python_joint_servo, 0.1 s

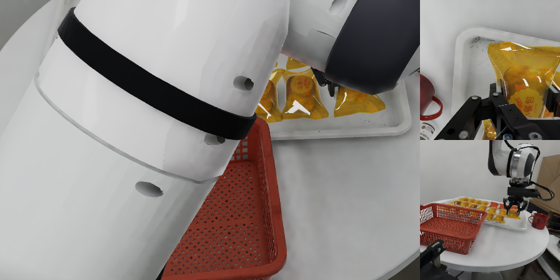R joints -37 50 20 -100 -29 153 -18, 645 -196 82, 11 0 -99, -31 95 -4, 49. Camera -97 -209 855, 61 21 -76, 19 -97 -12
arm.servo_j([-0.650, 0.868, 0.343, -1.753, -0.507, 2.664, -0.314])
arm.gripper.move(0.049)

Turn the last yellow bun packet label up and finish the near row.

arm.servo_j([-0.553, 1.024, 0.298, -1.527, -0.462, 2.610, -0.184])
arm.gripper.move(0.009)
